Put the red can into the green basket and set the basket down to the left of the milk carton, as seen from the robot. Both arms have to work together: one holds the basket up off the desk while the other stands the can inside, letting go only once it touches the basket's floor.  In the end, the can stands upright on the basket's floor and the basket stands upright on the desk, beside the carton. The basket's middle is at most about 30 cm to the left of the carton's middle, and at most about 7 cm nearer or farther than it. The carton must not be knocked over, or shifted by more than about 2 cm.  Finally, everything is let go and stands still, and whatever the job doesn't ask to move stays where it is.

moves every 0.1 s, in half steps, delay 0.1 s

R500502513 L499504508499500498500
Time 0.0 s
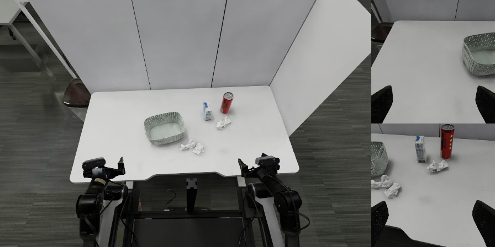C558 R566695327476550583597508523100 L418694325490553584599505509100

R499504527 L500508516496500498500
R500506555499502498500 L503514534490498495500
R501506575 L503520550488496492500
R501502575500504497500 L504520551488496492500
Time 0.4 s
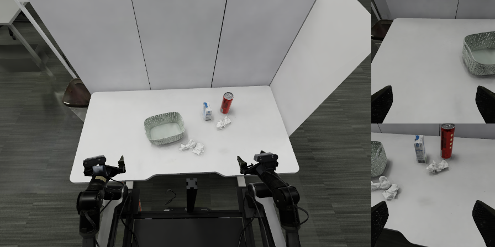C558 R565696332476551583597509523100 L418695328490556582599504509100

R502500580 L506520557487496490500
R504500586500506497500 L510522565485496489500
R502500592 L512522571484496487500
R502498564 L510516549491498492500
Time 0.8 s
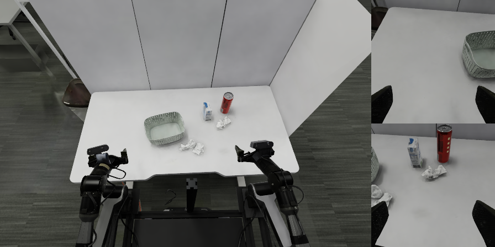C558 R565698344478553582597508521100 L419699337491564576599500512100

R503496566503502497500 L516514550489498491500
R502496574500504497500 L519514557485496489500
R502494590500504497500 L524514569484496487500
R503484568503504497500 L517504551491496492500
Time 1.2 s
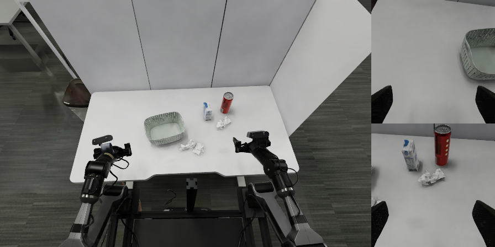C558 R565700355479556580598508520100 L422703345494572569599496514100

R501484570505504496500 L520504551491498492460
R500488578 L526508556488496492460
R501492591503504497500 L533512567484496490471
R501488570506502498500 L526506549491498492490
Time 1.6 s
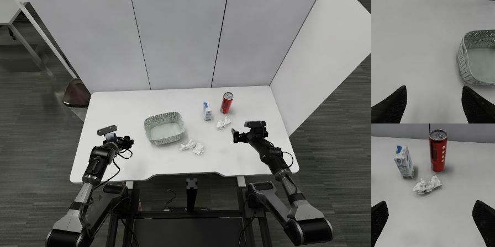C558 R565700366481557580598507518100 L425705353495578563598493516062

R501490570506502498500 L527508548489498493500
R500500578503504497500 L535514551488498492500
R502496592503504497500 L543520560484496490500
R501496570 L532514544489496491500
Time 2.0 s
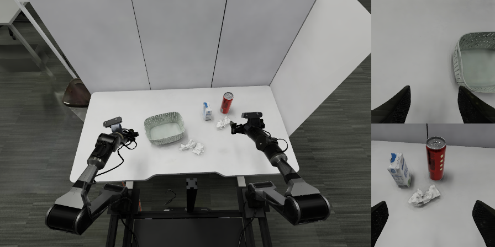C558 R564701378483558580598506517100 L429707360497583556598491518056

R500500568503502497500 L535518541489496493500
R499504577503504497500 L540524542487496490500
R500510587503504497500 L547526549484496490500
R501504567 L535520536489498493500
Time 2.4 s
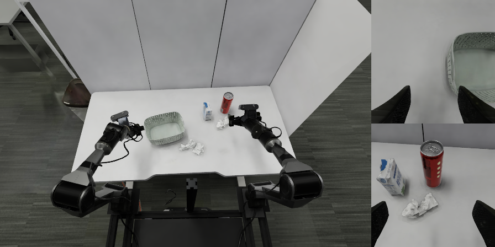C558 R564704387484560579599506515100 L433711366498587549597490521056

R499504558 L532520528492498494500
R498506554503502497500 L528520521490498495500
R500508552 L528518521492498494500
R500506547 L525516518493498495500
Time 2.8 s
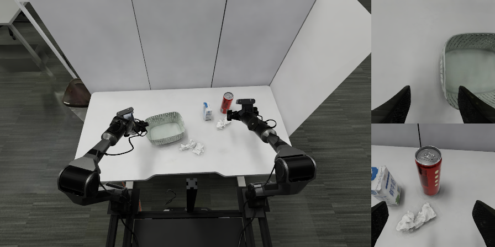C558 R563707397486561578599505513100 L438715372500590543597489523056

R501502541 L523514515493498495500
R500498534 L519512513495498497500
R501496526 L515508508
R501496523 L514506507
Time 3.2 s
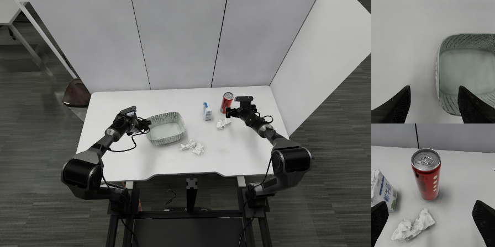C558 R563710402487561578599505512100 L441717374501592540596488524056

R501496523 L514508507
R501498526 L514508507496498498500
R499500527506500500500 L513510510
R499498524 L512508508497500497500
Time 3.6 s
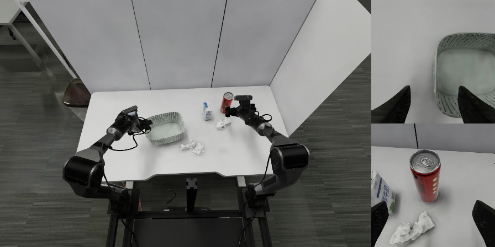C558 R563711404488562578599504512100 L442718374502592539596488525056

R501494520 L510506505
R502490514 L508504504
R502490512 L507502505
R502490512 L507502505
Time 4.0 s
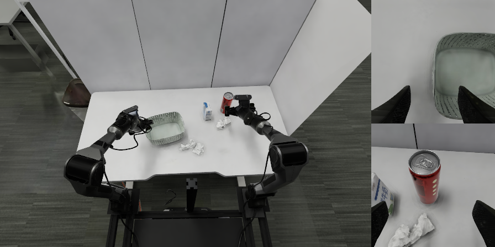C558 R563712405488562578599504512100 L443718375502592538596487525056

R502490512 L507502505
R501492510 L505500503
R501494507 L504500502
hold
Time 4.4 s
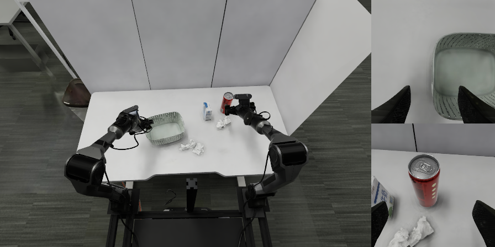C558 R563711407489560579599503512100 L443719375502592538596487526056

hold
hold
hold
hold
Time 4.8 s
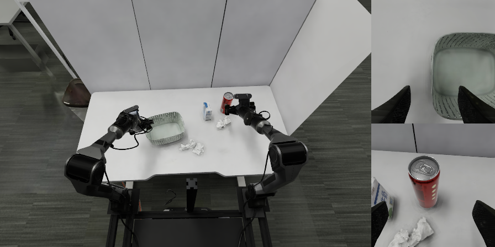C558 R563710407488560579599503512100 L443719375503592538596487525056

R498504510 L500510503
R493510519 L498518504
R485522541 L496542508
R478532558500496500500 L492564509
